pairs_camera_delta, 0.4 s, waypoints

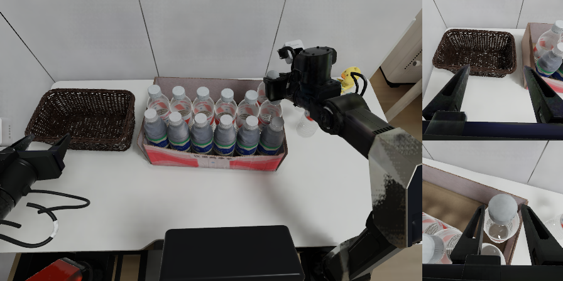R 167 -166 659, -28 -47 84, 95 -28 16, 42. L -311 -4 475, -1 -58 82, 100 -1 0, 65. Camera 708, 0 -49 -87

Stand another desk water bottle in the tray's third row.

R: position x=+9 y=-4 z=-25 rotation rx=+0.1 ry=-0.1 rz=+1.5 grip=+1 | L: position x=+0 y=+0 z=+0 rotation rx=+0.1 ry=+0.1 rz=+0.0 grip=+1
